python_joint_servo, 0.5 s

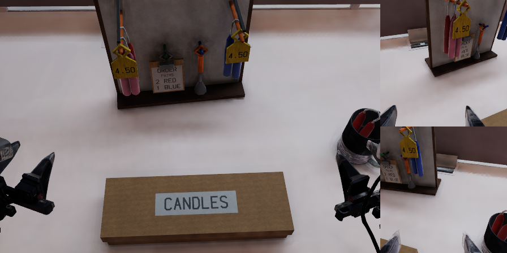R joints 1 42 26 5 -17 -3, 308 -240 218, 91 34 -23, 34 -94 -3, 56. L joints 0 42 26 3 18 3, 307 250 217, 92 -30 -24, -31 -95 2, 57. Camera 4 -1 721, 58 2 -82, 2 -100 -1
right.servo_j([0.020, 0.725, 0.449, 0.091, -0.301, -0.045])
right.gripper.move(0.056)
left.servo_j([-0.003, 0.739, 0.457, 0.044, 0.308, 0.048])
left.gripper.move(0.057)

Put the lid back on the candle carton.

right.servo_j([-0.001, 0.724, 0.447, 0.110, -0.254, -0.049])
left.servo_j([0.013, 0.735, 0.457, 0.064, 0.250, 0.051])
left.gripper.move(0.056)
